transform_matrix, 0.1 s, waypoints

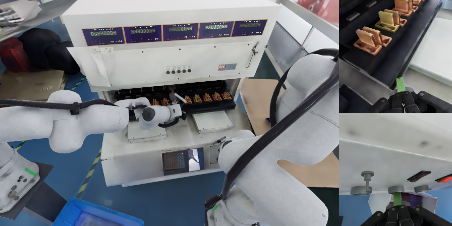R 372 -532 -149, 41 -23 -88, 51 -75 43, 0. L 555 -219 12, 69 -45 -57, -54 -84 1, 0. Camera -229 -271 772, 71 13 -70, 18 -98 0
right matrix: 0.760 0.507 0.408 0.372 0.623 -0.748 -0.231 -0.532 0.188 0.429 -0.883 -0.149; gripper: 0.000
left matrix: 0.486 -0.539 0.688 0.555 -0.301 -0.842 -0.447 -0.219 0.820 0.009 -0.572 0.012; gripper: 0.000

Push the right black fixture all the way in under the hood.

right matrix: 0.756 0.507 0.413 0.362 0.625 -0.747 -0.226 -0.534 0.194 0.429 -0.882 -0.144
left matrix: 0.489 -0.521 0.700 0.561 -0.306 -0.854 -0.422 -0.211 0.817 -0.008 -0.577 0.008
